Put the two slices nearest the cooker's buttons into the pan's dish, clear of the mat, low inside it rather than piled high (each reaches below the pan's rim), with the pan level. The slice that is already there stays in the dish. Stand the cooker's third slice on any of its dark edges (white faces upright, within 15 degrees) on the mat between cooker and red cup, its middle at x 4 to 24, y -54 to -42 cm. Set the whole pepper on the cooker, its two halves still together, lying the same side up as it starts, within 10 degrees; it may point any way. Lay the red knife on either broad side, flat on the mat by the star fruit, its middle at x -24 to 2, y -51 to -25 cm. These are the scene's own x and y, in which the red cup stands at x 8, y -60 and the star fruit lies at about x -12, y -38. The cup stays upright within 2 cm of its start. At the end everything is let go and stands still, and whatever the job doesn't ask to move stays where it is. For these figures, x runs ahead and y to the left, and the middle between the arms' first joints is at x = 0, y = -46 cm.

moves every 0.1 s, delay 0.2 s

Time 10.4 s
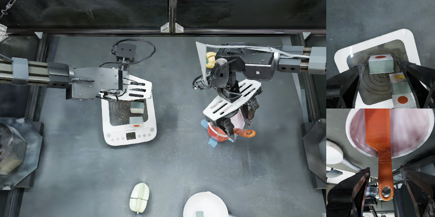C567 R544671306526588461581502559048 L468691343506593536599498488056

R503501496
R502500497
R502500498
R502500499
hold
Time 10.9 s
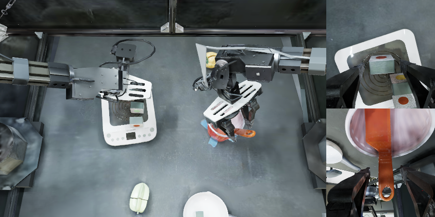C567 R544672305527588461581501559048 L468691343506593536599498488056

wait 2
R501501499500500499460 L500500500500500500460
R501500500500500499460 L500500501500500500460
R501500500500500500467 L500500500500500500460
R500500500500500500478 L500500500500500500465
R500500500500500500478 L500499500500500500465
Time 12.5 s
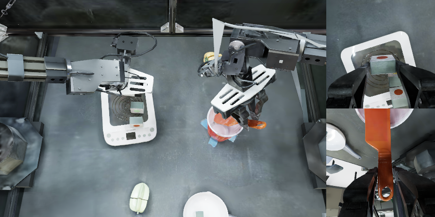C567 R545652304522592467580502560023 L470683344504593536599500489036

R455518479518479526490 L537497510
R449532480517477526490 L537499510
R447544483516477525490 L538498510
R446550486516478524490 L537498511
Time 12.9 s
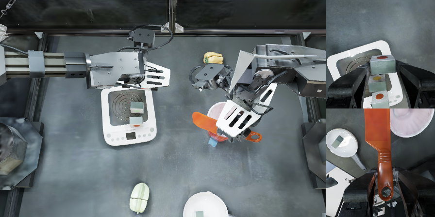C567 R536650296499599489565509576023 L481681347504593536599500489036

R447554489515480522490 L536498511
R448556490514480520490 L537498511
R451557491513481519490 L531504509
R453558491513482518490 L526509507
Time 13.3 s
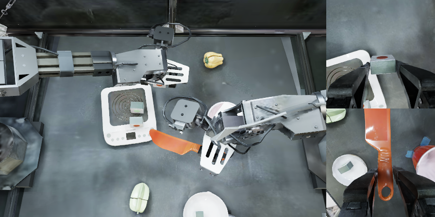C567 R518666291471596503539509592023 L492684351504593536599500489036

R468552493509487512490 L517510504
R481545495505492507490 L511507503
R493528499502497503490 L508500502
R497515501 L506495502
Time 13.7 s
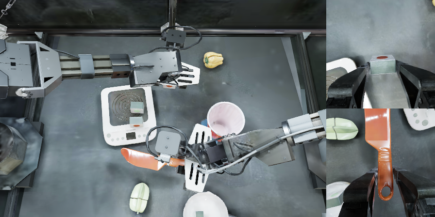C567 R505685288453588508520502598023 L498689352503593536599501489036

R499507500 L505492502
R499505500 L505492502
R500505500 L505492502
R500506500 L505492502
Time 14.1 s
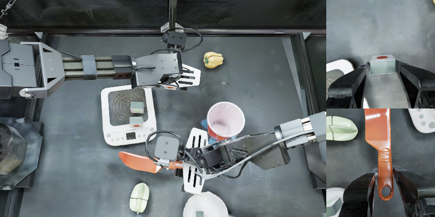C567 R504689288451587508517501598023 L499691352504593536599501488036

R500505500 L504492502
R500505500 L505491502
R500505500 L504491502
R500503500 L505491502
R499503500 L504491502
R499503500 L504491502
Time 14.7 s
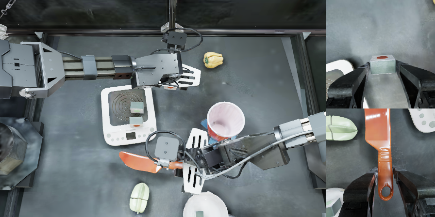C567 R504689288451587508518501598023 L499691352504593536599500488036

R499503500 L504491502
R499502500 L505490502
R499502500 L505490502
L504492502
L504491502
L504492502
L504491502
L504491502
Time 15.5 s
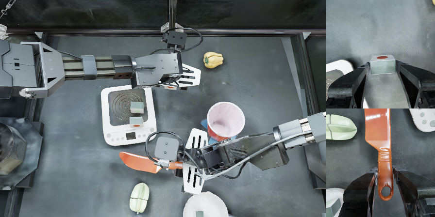C567 R504690288451587508518501598023 L499691352504593536599500488036

L504492502
L503493501
L502494501
L502495500
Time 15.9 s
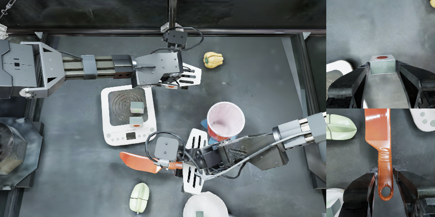C567 R504690288451587508518501598023 L500690353505593536599500488036

L502495500
L501495500
L501496500
R500511500 L499506499
R500521500 L497516498
R501527500 L496524498
R503529501 L496527498
R504525501 L495527498
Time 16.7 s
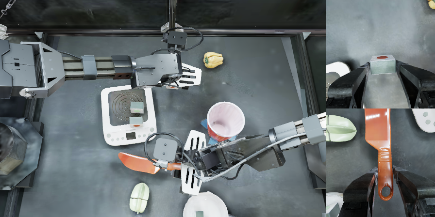C567 R503694288450586508518502598023 L500692353507593537599497489036

R504521501 L495525498
R505513501 L495517498
R505508501 L495511498
R505505501 L495508498
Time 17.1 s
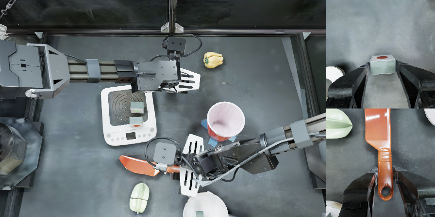C567 R503701288450586508518502598023 L500698353507593537599497488036

R505504501 L495507498
R505504501 L496505498
R505504501 L498503499
R503502501 L498503499
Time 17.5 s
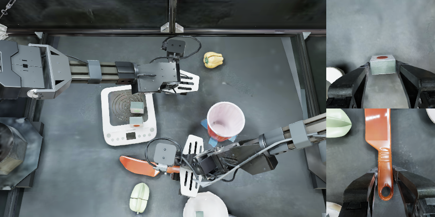C567 R503702288450586508518501598023 L500700353506593536599498488036

R503502501 L498503499
R503502501 L498503499
R503502501 L498502499
R503502501 L499502499
R503502501 L499502499
R503502501 L499502499
R503502501 L499502499
L499502499
L499501499
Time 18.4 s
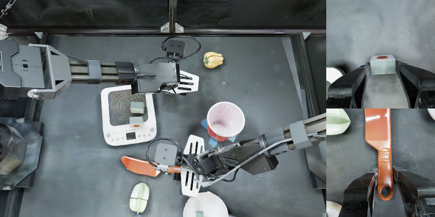C567 R504702288451587508518501598023 L499700353506593536599498488036

hold
L499502499
hold
L499502500
hold
R500500500500500500520 L499501499499500500520
R499499499500500500520 L499501499499500500520
R500499500500500500516 L500501499500500500517
R500500500
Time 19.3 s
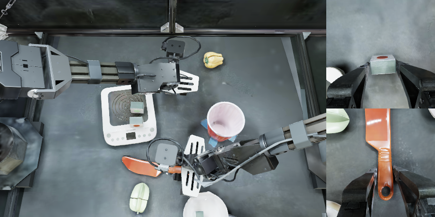C567 R504703288451587508518501598033 L499701353506593536599498488045

hold
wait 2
R501482502 L501485500
R502464502 L501473500
R511446513 L501452499
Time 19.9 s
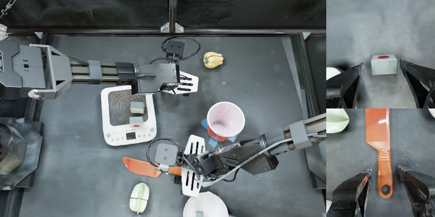C567 R505703288452587508518501598041 L499701352505593536599499489055

R517436523499500503500 L504434500500501497500
R529442536499500503500 L489435489500499496500
R538453545499500502500 L472443479501497496500
R542462549499499502500 L459458468501496497500
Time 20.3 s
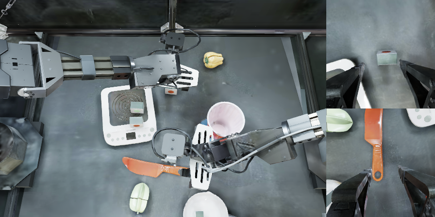C567 R510686292451587507514500599041 L497689352503593535599501489055

R543466550499499502500 L454469459500496499500
R541471554499500502500 L460479448500496499500
R538475557498500502500 L466484442500495500500
R534481562498500502500 L477492436500496500500
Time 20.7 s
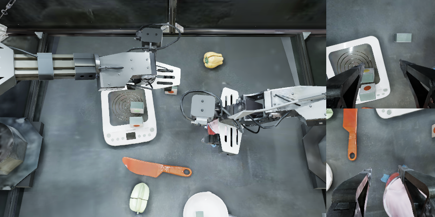C567 R524673309449586505510500600041 L483676341503593536600499496055

R531486564498500502500 L485497434500497500500
R526492566498500502500 L491510456
R522495568497500503500 L494521478500500500500
R517495570498500503500 L496516495
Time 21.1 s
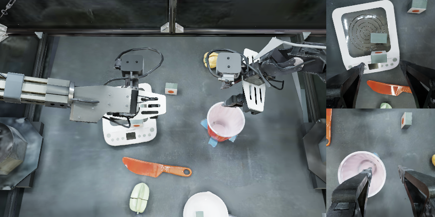C567 R536667331448585503506500600041 L475674320501593537600498502055

R516497571498500503500 L498509499
R514504570498499503500 L499505499
R514510569498498503500 L500503499
R510514556498499503500 L499504499
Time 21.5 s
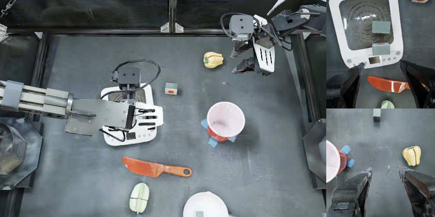C567 R544666354446584501503501600041 L474678317502593536600497503055

R508516544 L499503499
R502509525 L499504499
R499502512 L500503499
R498497506 L499503499
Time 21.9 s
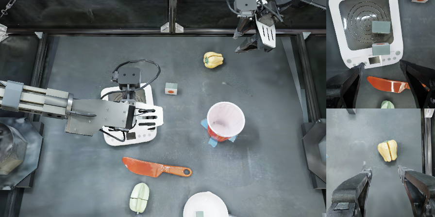C567 R549672372445583499501502600041 L474678317502593536600497503055

R498497504 L499503499
R498497503 L499503499
R498497503 L499503499
R498497503 L499503499
R498497504 L499503499
R498498503 L499503499
R500499502 L500502499
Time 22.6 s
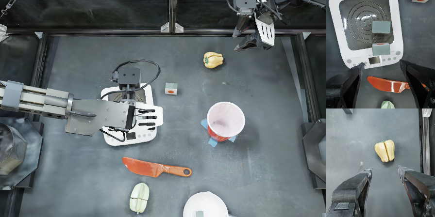C567 R548672374444583498501503600041 L474678317502593536600497503055

L500502499
hold
R500499502
R500499502
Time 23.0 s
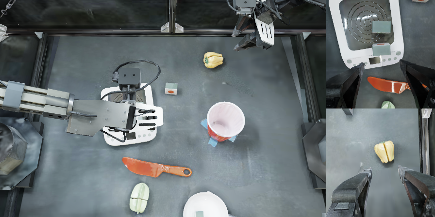C567 R548672374444583498501503600041 L474678317501593536600498503055

R500499502
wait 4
L501511503500499500500
L501522506500498500500
L501529509
L499529512
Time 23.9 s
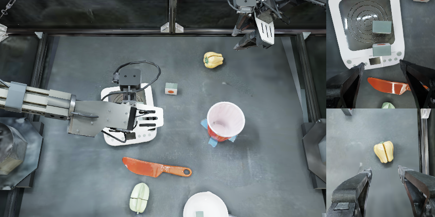C567 R548672374444583498501503600041 L474680317500593537600498503055

L498525513
L498521512
L498512508
L498506506
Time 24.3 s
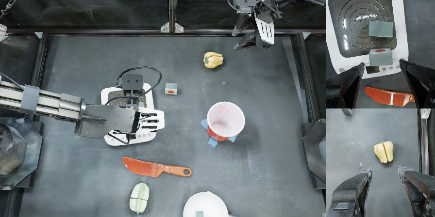C567 R548672374444583498501503600041 L475689319501593537600498503055

L498502505
L497501504
L498501504
L498501504
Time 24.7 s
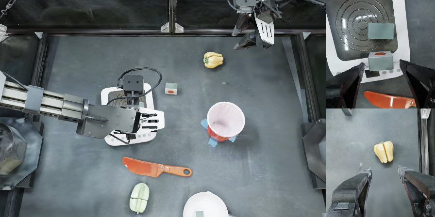C567 R548672374444583498501503600041 L475692320501593537600498503055

L498501503
L498501503
L499500503
L499500503
L499500502
L499500502
hold
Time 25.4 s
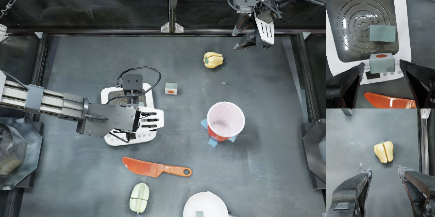C567 R548672374444583498501503600041 L474692321500593537600498504055

hold
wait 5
L500500499500500500460
L500500499500500500460
L500500499500500500460
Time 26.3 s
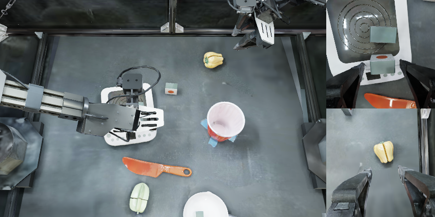C567 R548672374444583498501503600041 L474692321500593537600498504048

L500500499500500500465
L500500499500500500465
L500500499500500500465
L502481498500501500490
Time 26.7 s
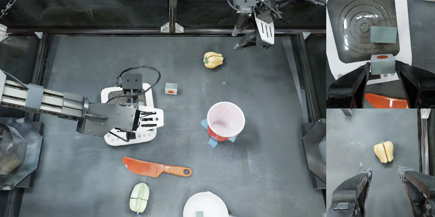C567 R548672374444583498501503600041 L474692321500593537600498505036

L503463497500502499490
L519455481501515496490
L533458464502528494490
L542471449503537493490
L545481443503540493490
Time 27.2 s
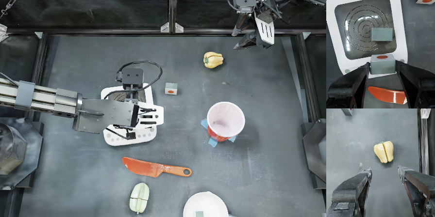C567 R548672374444583498501503600041 L475683319502593537600499496036

L547487444502541492490
L546491444502540492490
L546493444503540492490
L546492442503540492490
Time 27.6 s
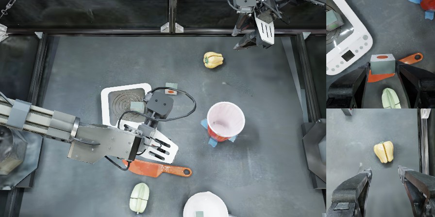C567 R548672374444583498501503600041 L490679303525591533587495450036

L546491441503541493490
L546490441502540493490
L545490440501540492490
L545490439501540492490
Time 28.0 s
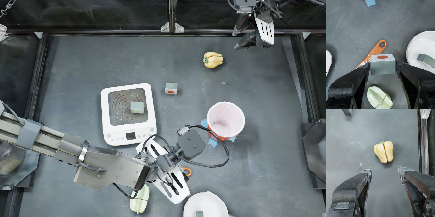C567 R548672374444583498501503600041 L505678285542588519552494415036

L544490439501539492490
L543491439500538493490
L532501453499528497490
L522512467499518500490
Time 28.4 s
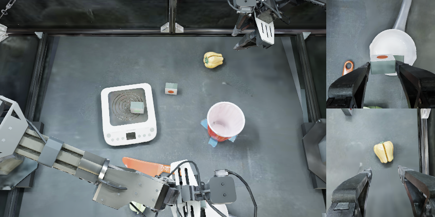C567 R548672374444583498501503600041 L521679267551586498504495400036

L513507481499508500490
L509497488499504498490
L507489492499502497490
L506487493499502496490
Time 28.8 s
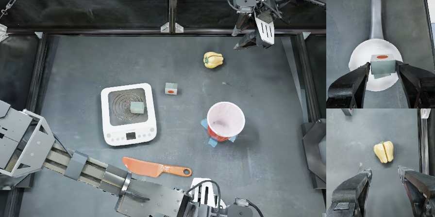C567 R548672374444582498501503600041 L527685258547588488485495401036

L506487493499501496490
L506487493499501496490
L506487492498501496490
L505487492498501497490
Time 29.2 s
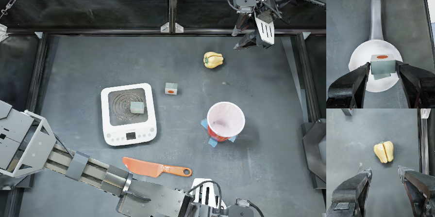C567 R548672374444583498501503600041 L527685258547588489484496401036

L505487492498501497490
L505488493498501497490
L506487493498501496490
L506487493499501496490
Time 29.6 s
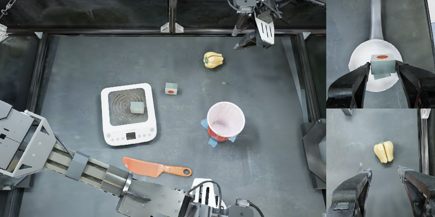C567 R548672374444582498501503600041 L527685258547588489484495401036

L505488492499502496490
L505488493499502496490
L505488493498501497490
L505488493498501497490
L505488493498501497490
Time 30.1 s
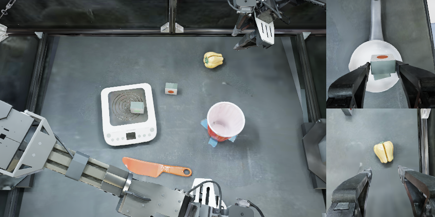C567 R548672374444582498501503600041 L528685258547587488484495401036

L505488492499502496490
L505488493499502496490
L507500495500501501490
L508514496502501507490
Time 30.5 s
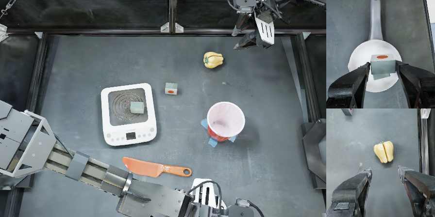C567 R548672374444582498501503600041 L528685258547587488484495401036

L508521495501502505490
L507521495
L507514496499501497490
L507511497499501497490
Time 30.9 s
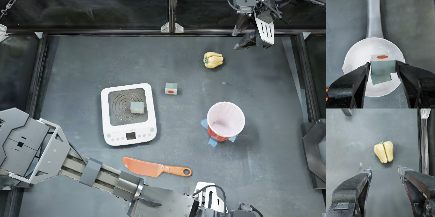C567 R548672374444582498501503600041 L528693257540591490484496401036

L504504498
L504498498
L505493499499500497490
L504493498
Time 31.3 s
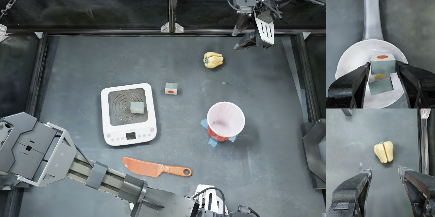C567 R548672374444582498501503600041 L528699257540591490483496401036

L504493498
L504492498
L504492498
L504492497
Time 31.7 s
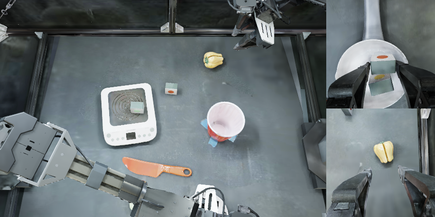C567 R548672374444582498501503600041 L529699257540591490483496402036

L504492497
L504492497
L504492497
L504492497
L504492498
L503492498
L504492499
L503492498
R501501500500500500519 L503492498499500498514
R500500500500500500519 L503493498499500498512
R500500500500499500510 L503492498499500498509
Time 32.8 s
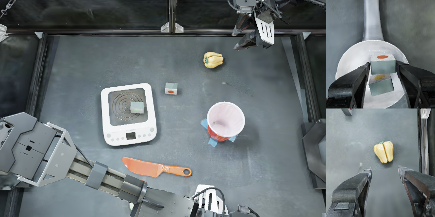C567 R548672374444582498501503600045 L529699257541591490483496402036

L503492498
L503492498
L503493499
R496511504500492500500 L503477498
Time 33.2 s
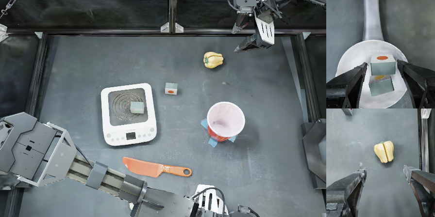C567 R548672374444583498501503600059 L529699257541591490483496402047

R492522507500484500500 L503463498
R489531508499482500500 L501438502497497493500
R487533507499483500500 L500420507495493487500
R486530503499489500500 L484436529496480490500
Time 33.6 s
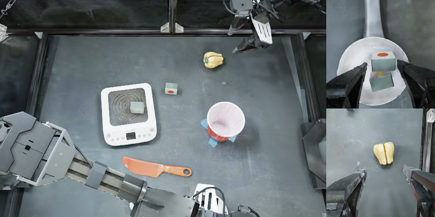C567 R547677376444583491488502599059 L528696257539591490484496401047

R484526499500494501500 L469461548497468496500
R488515496500497501500 L461480562498462501500
R491506495 L459486567499460502500
R495501496 L457488568500460503500
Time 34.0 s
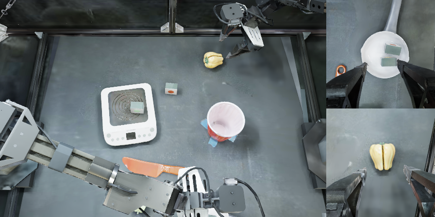C567 R543687378445582484476503597059 L520679267547588499512492401047

R496500497 L456489567500460503500
R496500497 L455491566499461503500
R496500496 L455492566499460504500
R496500496 L454492566499460504500
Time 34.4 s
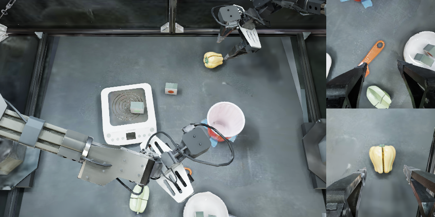C567 R543688378445582484476503597059 L503676290538590520560493421047

R496500496 L453493566499460505500
R496500496 L454495565499460504500
R496500496 L454497564499460505500
R496500496 L466509550499471504500
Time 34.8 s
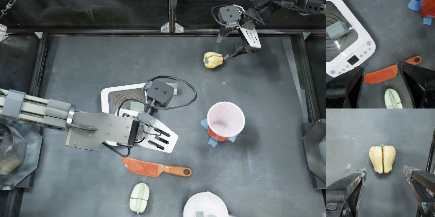C567 R543688378445582484476503597059 L486674312520592533592495460047

R496500496 L478521537499483503500
R496500496 L491518518500493501500
R497500497 L497511507
R498500498 L498506502
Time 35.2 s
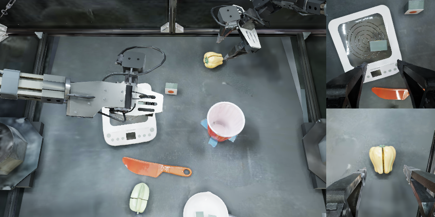C567 R542688378445582484476503597059 L475676327506593536600497492047

L498505501
L498505501
L498504501
L499504501
L499504501
L499503501
L499502501
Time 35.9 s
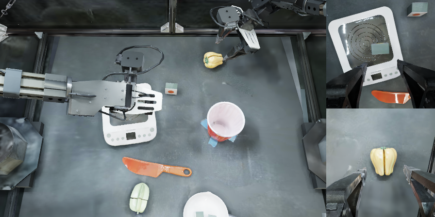C567 R542688377445582484475503597059 L474678328505593536600497493047

L499503501
L499502501
L499503501
L499503501
L499502500
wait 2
R494511498 L500512505500499501509
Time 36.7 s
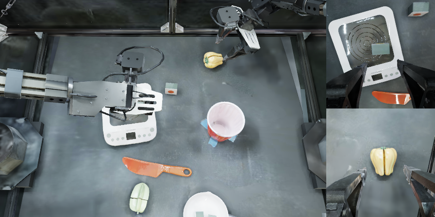C567 R542688377445582484475503597059 L474678328504593537600498493047

R488522496 L501523509500499501509
R484526494 L500528511500499500505
R484525493 L500528512
R489521494 L500523510
R492517495 L500520508
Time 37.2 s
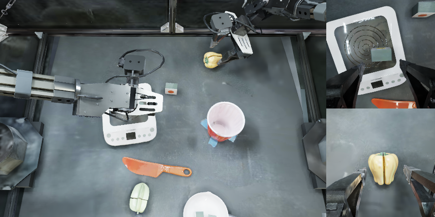C567 R537694377445582484475502597059 L474685331504593537600499494055

R496510497 L500512506
R499505499 L499506503
R501502499 L499502502
L499500501
